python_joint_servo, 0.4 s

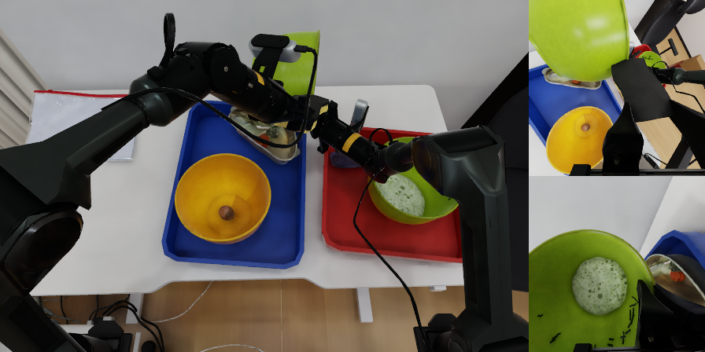R joints 10 144 -71 -37 -64 114, 522 -92 164, 73 66 -17, -24 2 -97, 6. L joints -36 108 -94 -21 48 3, 370 -39 354, 22 -55 -81, -53 -76 37, 55. Camera 7 17 849, 45 -1 -89, -1 -100 0
right.servo_j([0.183, 2.506, -1.241, -0.639, -1.111, 1.991])
right.gripper.move(0.006)
left.servo_j([-0.636, 1.882, -1.643, -0.358, 0.833, 0.044])
left.gripper.move(0.055)

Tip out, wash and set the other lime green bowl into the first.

right.servo_j([0.174, 2.510, -1.247, -0.666, -1.115, 1.996])
right.gripper.move(0.000)
left.servo_j([-0.677, 1.906, -1.681, -0.298, 0.809, -0.032])
left.gripper.move(0.018)
